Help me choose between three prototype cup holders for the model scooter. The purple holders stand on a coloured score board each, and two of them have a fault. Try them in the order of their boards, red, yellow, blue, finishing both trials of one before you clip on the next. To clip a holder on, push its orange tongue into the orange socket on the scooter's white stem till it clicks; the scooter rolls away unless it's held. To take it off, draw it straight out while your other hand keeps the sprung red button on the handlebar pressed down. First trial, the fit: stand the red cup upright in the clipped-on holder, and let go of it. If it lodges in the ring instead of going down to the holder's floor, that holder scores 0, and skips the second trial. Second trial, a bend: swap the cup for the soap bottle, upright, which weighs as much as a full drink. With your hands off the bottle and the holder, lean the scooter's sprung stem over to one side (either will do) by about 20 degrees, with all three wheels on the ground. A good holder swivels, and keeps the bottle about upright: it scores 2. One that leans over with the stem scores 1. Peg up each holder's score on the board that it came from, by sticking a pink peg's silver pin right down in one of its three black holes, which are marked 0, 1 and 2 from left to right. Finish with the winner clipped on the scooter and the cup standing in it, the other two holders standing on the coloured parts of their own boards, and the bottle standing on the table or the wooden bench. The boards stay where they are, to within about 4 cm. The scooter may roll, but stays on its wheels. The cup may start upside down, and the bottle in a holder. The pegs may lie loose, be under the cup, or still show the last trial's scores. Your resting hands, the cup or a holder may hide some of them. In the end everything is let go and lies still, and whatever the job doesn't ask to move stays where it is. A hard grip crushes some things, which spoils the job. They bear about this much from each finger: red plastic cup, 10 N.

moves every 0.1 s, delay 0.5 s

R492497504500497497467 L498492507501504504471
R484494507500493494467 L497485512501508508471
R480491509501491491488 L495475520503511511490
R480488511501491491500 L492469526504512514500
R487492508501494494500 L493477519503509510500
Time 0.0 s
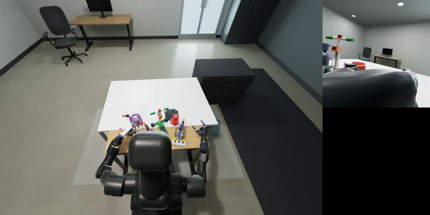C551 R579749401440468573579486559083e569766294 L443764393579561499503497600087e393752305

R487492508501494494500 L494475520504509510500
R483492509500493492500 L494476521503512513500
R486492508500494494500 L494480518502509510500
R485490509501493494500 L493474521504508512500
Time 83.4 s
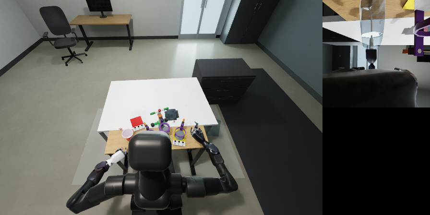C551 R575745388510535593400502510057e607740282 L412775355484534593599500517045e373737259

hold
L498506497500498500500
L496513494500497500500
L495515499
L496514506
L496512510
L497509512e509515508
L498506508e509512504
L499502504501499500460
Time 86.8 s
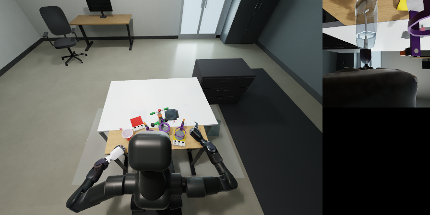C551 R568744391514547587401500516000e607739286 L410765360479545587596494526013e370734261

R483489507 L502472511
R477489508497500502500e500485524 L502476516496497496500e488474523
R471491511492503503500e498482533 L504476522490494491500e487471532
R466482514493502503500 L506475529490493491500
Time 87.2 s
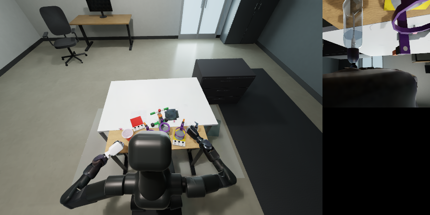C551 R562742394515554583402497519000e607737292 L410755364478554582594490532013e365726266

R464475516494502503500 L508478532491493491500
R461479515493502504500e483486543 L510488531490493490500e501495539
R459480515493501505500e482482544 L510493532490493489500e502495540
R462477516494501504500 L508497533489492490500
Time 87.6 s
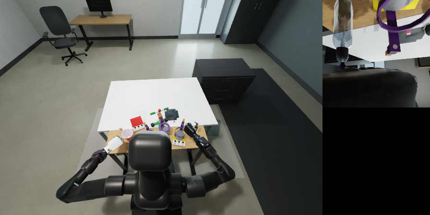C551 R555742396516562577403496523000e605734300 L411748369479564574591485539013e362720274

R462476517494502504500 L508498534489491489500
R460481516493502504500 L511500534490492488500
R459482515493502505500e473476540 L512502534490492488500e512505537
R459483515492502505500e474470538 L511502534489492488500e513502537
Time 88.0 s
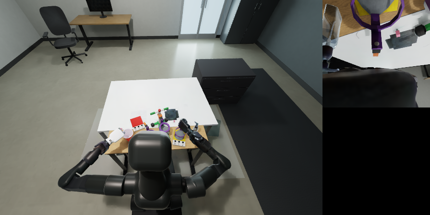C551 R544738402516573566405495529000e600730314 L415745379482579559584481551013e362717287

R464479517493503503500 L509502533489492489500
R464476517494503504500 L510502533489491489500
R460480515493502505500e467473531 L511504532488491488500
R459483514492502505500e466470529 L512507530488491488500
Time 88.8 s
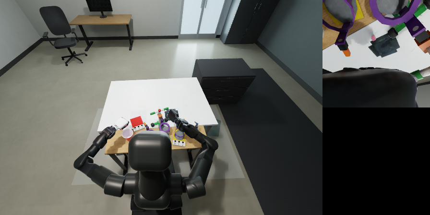C551 R521729413512589544409492541000e581716340 L422750401500597522563483576013e373721313

R466485510494502504500e467474513 L512526509490493491500
R473486510496502502500 L510524505491494492500
R478488508496502502500 L508519504493495494500
R481492505497501502500 L506515503495496495500
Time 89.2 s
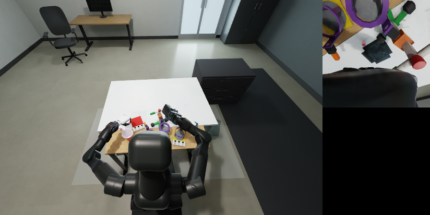C551 R510724419510595531413494548000e570707349 L426756409514599505550488586013e381725322

R485494503498500501500 L505512503496497496500
R488496502498500501500 L503511502496497497500
R490497502498500501500e491487502 L503509502497497498500
R490497502498500501500e492487502 L502508502497498498500
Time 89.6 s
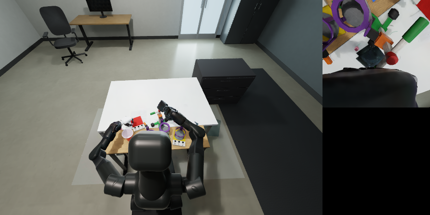C551 R501720423507597522415494552000e560701354 L430765411524597495543494590013e386729326

R492494504 L502508502497498498500
R492494505500501501500 L502508502497498498500
R491497502 L503505502498498498500
R492498501 L502502501
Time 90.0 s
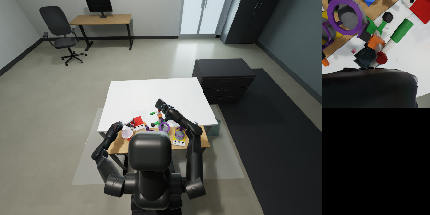C551 R497720424505598518415495553000e555698355 L432769411528595491540497592013e389732327

R494499500
R496499500
R497500500
R497500500
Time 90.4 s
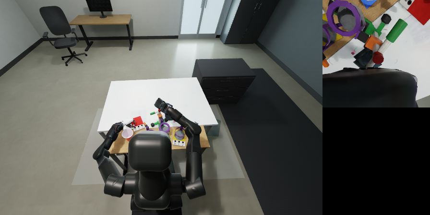C551 R496718425506598516416496555000e553695355 L432772412531594488538500593013e391732327

R497500500
R497500500
hold
hold
hold
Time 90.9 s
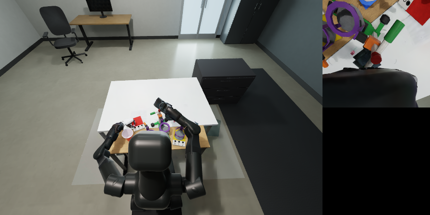C551 R495718425505598517416496554000e552695356 L433772412531594488537500593013e391733328

hold
L500501500501502500500
L500501500502503500500
L500501500503504501500
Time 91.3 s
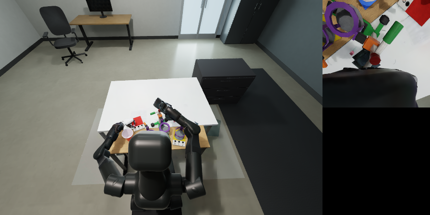C551 R495718425505598517416495554000e551695356 L433772412531594488537500593013e391733328

L500501500503504501500
L499501500503504501500
L498502500503504501500
L498502500503504501500
L498501500503504501500
L498501500503504501500
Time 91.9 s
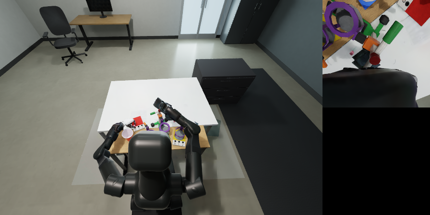C551 R495718425505598517416495554000e551695356 L433772411531594488542498591013e391733328

L498501500504504501500
L499504501503502501500
L499507500e498495501
L499509500e498495502
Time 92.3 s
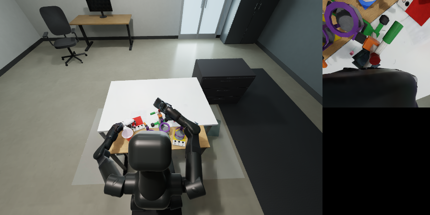C551 R495718425505598517416495554000e551695356 L434773411530595489547495588013e391733328

L498506499
L498506500
L499508499
L498510499
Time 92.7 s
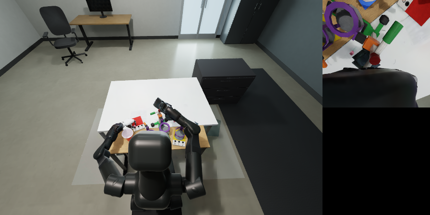C551 R495718425505598517416495554000e551695356 L434774411530595492549492587013e391732328

L499507499
L500503500
Le498495502
Le498495502
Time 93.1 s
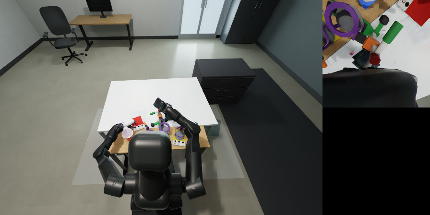C551 R495718425505598517416495554000e551695356 L434776411529595492549493587013e391732328

L498502499
L498501500
hold
hold
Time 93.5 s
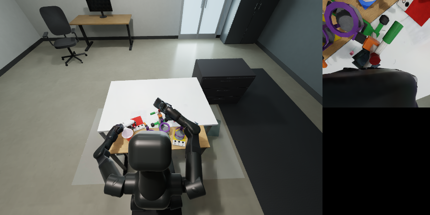C551 R495718425505598517416495554000e551695356 L434778411529595492549492587013e391732328

hold
L500502499
L500503499
L500502499499500500530
L499502499499500500530
L499501500500500500514
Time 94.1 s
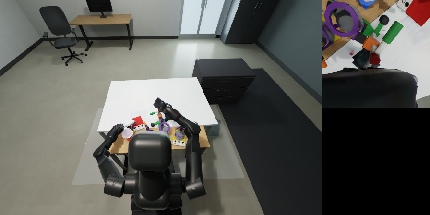C551 R495718425505598517416495554000e551695356 L434778411529595492549492587013e391731328

hold
hold
hold
hold
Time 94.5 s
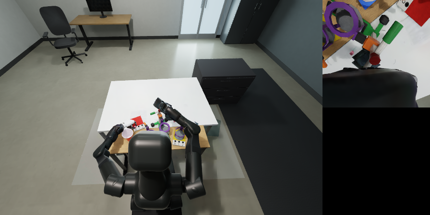C551 R495718425505598517416495554000e551695356 L433778411529595492549493587031e391731328

L499488502
L498476503
L497470505
L495468507
L497480505
L498491502e496491502
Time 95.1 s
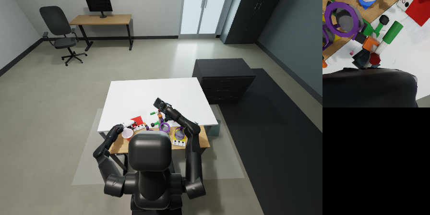C551 R495718425505598517416495554000e551695356 L434778411529595491550493587032e390730329

L499498501e498494501
hold
L499498501
L500498501
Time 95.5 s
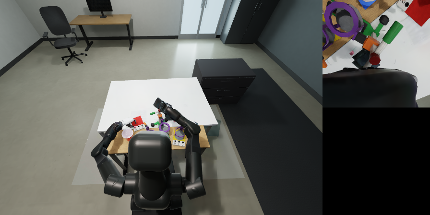C551 R495718425505598517416495554000e551695356 L433768413529595492550492586032e388727329

hold
hold
hold
hold
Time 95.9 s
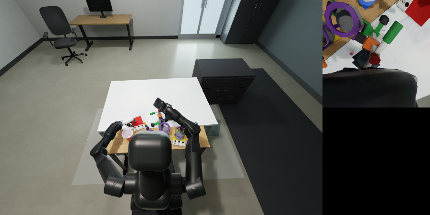C551 R495718425505598517416495554000e551695356 L433769412529595491550493586032e388726330

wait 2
L505489499502502502500
L510478498504503504500
L521472495508506509523
L529473492511508513523
L536474489512510514513
L537475488512510514500
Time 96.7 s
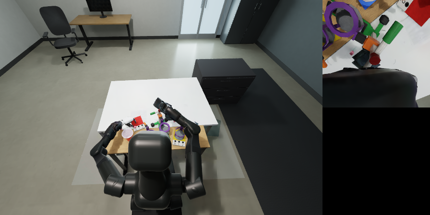C551 R495718425505598517416495554000e551695356 L433767412528596492550493587032e387725330

L536474489512510513500
L536474490512510513500
L536474490512509514500
L538474490512509514500
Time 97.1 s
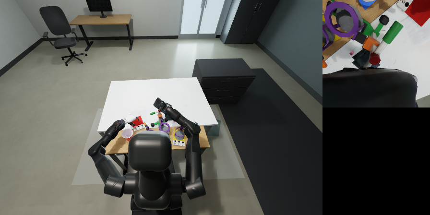C551 R495718425505598517416495554000e551695356 L443756410515599504558488581052e386721330

L540475490512510513500
L540475491513510513500e523498520
L540479494512510513500e527502520
L543483495511510511500
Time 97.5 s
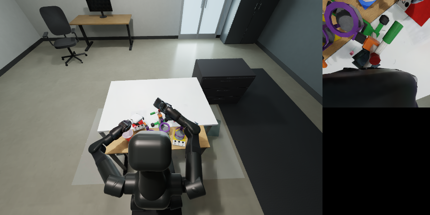C551 R495718425505598517416495554000e551695356 L454746406497598521568487572052e388718334

L530489497507507508500
L530494499507506508500
L534497503510506511500e532508515
L531499502507506508500e529511511
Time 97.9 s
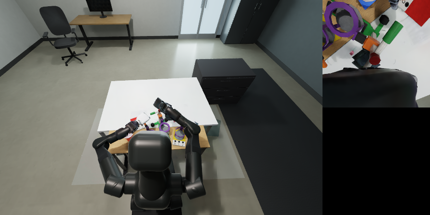C551 R495718425505598517416495554000e551695356 L470737403482589541579489560052e396715342

L534504502505506507500
L531506508507504509500
L531507508507505509500
L523505503504504505500
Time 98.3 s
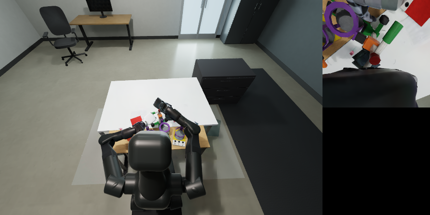C551 R495718425505598517416495554000e551695356 L480733403475581553585492553052e404715346

L517504504503503504500
L517504505504503505500
L516504506504502505500e517505503
L516503503503503504500e516506502
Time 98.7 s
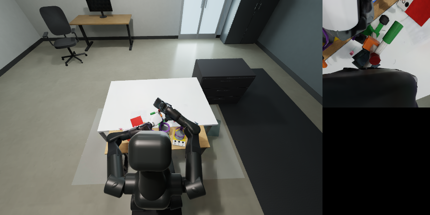C551 R495718426505598517416495554000e551695356 L493736404472573562589496545052e415717350

L513504502502502503500
L509503503502501502500
L509503502502501502500
L509503502502501503500
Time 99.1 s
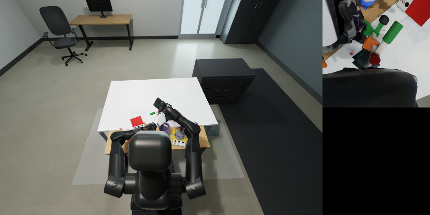C551 R495718426505598517416495554000e551695356 L497736406469569566590499543052e421717352

L509502502502502503500
L508501502502502502500
L504501501
L502501501
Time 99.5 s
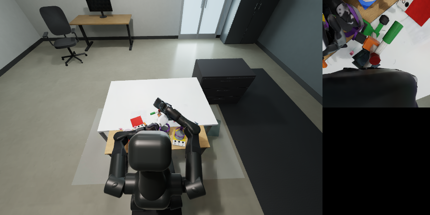C551 R495718426505598517416495554000e551695356 L502737407469566568591500541052e425718353

hold
hold
hold
hold
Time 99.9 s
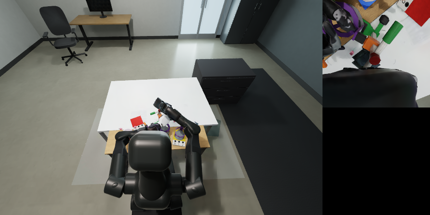C551 R495718426505598517416495554000e551695356 L504738407469564570592501540052e427718353

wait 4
R500507500499500500500 L495507505
R499513500 L492513509
R499514499499500501500 L490514509
R500512499 L490513508
R501509500 L489512508
R500507500 L490510508
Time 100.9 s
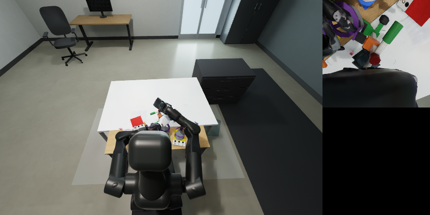C551 R494719426505598517416495554000e551695356 L504738409470563571592500538052e427719353

R499506499 L492508507
R499506499 L494507506
R499505499e503497500 L494506504
R500506500e503497500 L496503502499499501460
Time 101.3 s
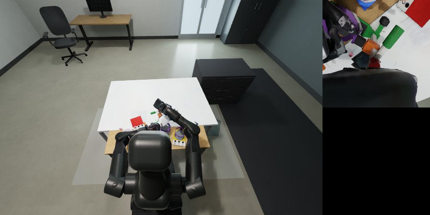C551 R494722426504599516416495554000e551696356 L503742411470563571592501538052e426720352

R502506500 L497502501500499501460
R502506500 L498501501500499500469
R502506499 L498501500500499500484
R502506499 L498500500500499500484
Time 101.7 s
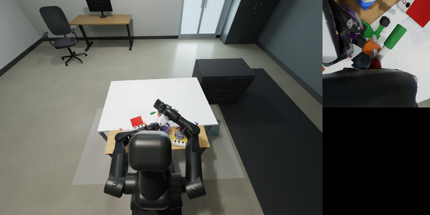C551 R494723426504599516416494554000e551697355 L501744413470564571592501539052e426720352

R502506499 L499500500500500500484
R502506499
R502506499
R502504499
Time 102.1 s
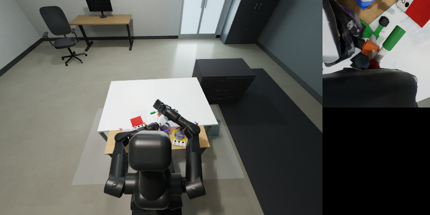C551 R494723426504598517416494554000e552696355 L500745414468563571592502539021e425721352

R501503499
R501502499
R500502499
hold
hold
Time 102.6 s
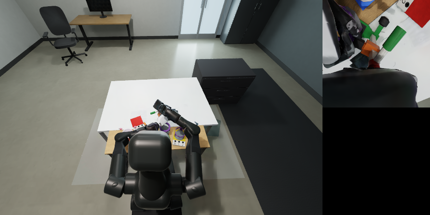C551 R494724426504598517416494554000e552697355 L500745414468563571592502539021e425720352

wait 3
L500499500498500499490
L500498501
L500497501497499499490
L500498501496500499490
L503498496
L504498492
L507499487
R502501502 L510499483
R503500503 L512499481
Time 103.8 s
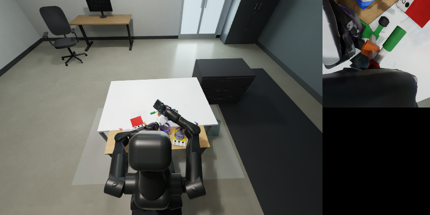C551 R494724426503598517416494554000e552697355 L500745414469566568592502540021e425720352

R502500502 L513499482
R501501501 L512499484
L508498489
L506498492
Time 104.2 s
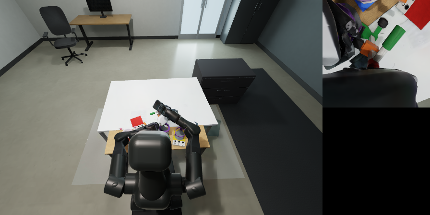C551 R493724425503599517415494553000e552697355 L500744410468567567591503541021e426721352

L506498492
L506498492
L506498492
L504497495
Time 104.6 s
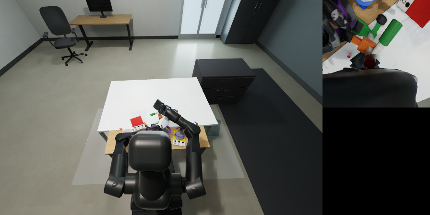C551 R494724426504598517416494554000e552697355 L503745405469567567592503540021e427722351

L503497498
L501497500
L501497501
L501497500
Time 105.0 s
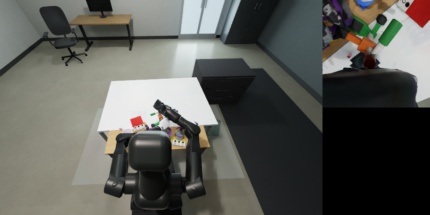C551 R494724426504598517416494554000e552697355 L505746402469567567592503540021e427723351

L501497500
L501497500
L501498501
L501498501
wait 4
L500492493
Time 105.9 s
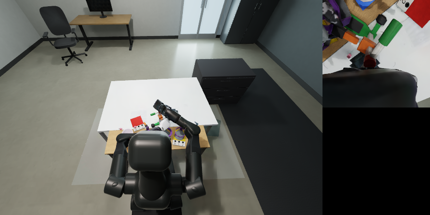C551 R494724426504598517416494554000e552697355 L505745402469567567592503539021e428723351

L500484486
R500488500 L488470486501502499490
R501477500 L475460490501503498490
R507475498502499499540 L465461498
R512473499507499499540 L466466501502500499490
R518476497508499499540 L469471499
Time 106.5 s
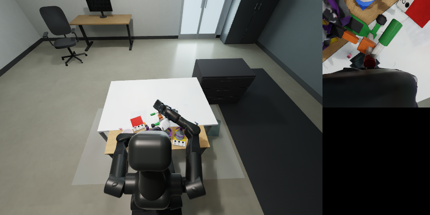C551 R494724426504599517416494554000e552696355 L505741398470567568592502539021e425720352

R515480500506500500524 L479481499
R522485498508500499512 L476484502501499500490
R528489494512499497500 L469486503500497500490
R534493490513499496500 L463484505500496499490
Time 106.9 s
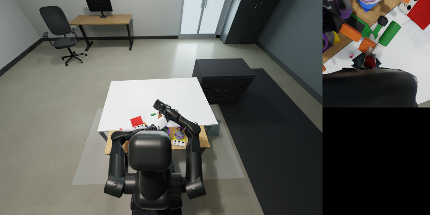C551 R495721423506598517414496552037e555695355 L495727397473568569593499537021e417714352

R527493495509500498500 L473488505500497500490
R526496495508500498500 L473493506501496500490
R528498494511499497500 L469495508500494499490
R531502491512498497500 L463496510500493499490
